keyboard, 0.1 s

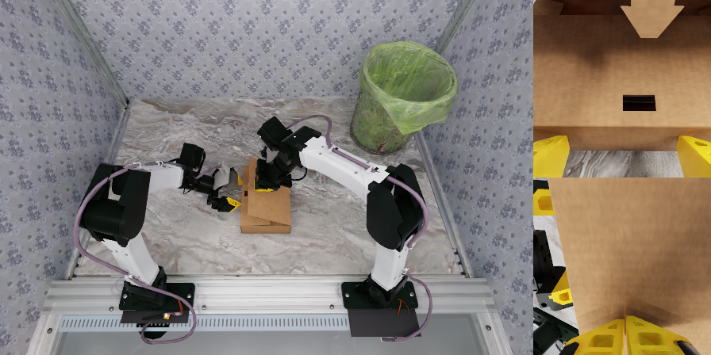R -21 732 390, -46 89 -5, 89 46 -1, 0. L -96 803 409, 86 51 -1, 0 -2 -100, 70. Camera 853, -1 87 50, 100 1 0

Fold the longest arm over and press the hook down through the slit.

R> a1 f2 L> x1
